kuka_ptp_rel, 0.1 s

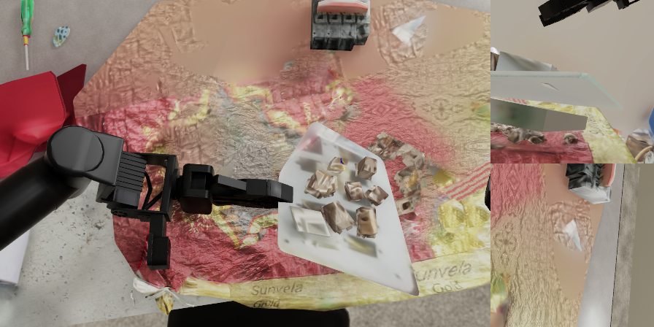R joints 22 -9 -30 -153 9 68 53, 369 -338 172, 78 21 -59, 26 -97 0, 103. L joints -28 45 -58 -83 -59 -53 24, 305 -14 85, 4 -100 -6, -18 5 -98, 9. Camera 164 14 846, 24 5 -97, 10 -99 -2

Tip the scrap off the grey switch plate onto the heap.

L: PTP_REL {A1 -0.03, A2 0.65, A3 0.18, A4 -1.40, A5 2.25, A6 0.32, A7 -3.24}
L: GRIP(0.0)
